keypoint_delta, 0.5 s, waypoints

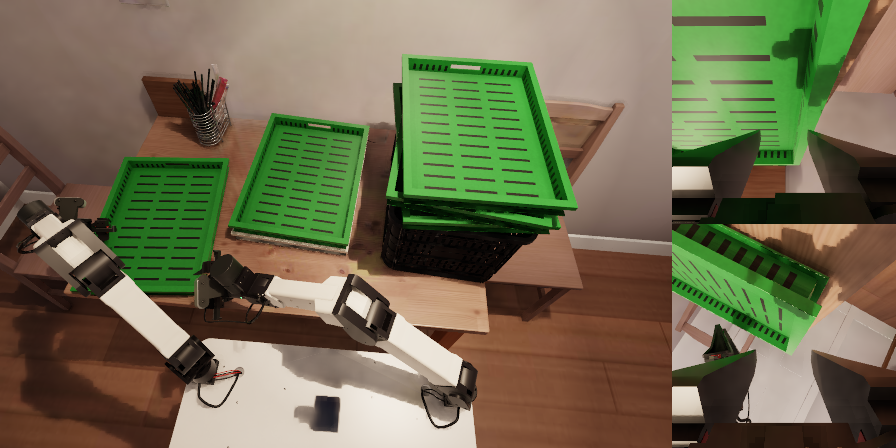R -342 920 407, -82 50 26, 1 47 -88, 43. L -653 929 582, 1 78 62, -100 1 1, 43. Camera 1004, 1 84 54, 100 -2 0

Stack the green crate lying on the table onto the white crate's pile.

R472520487497489505495496499 L475514484493497502502498504
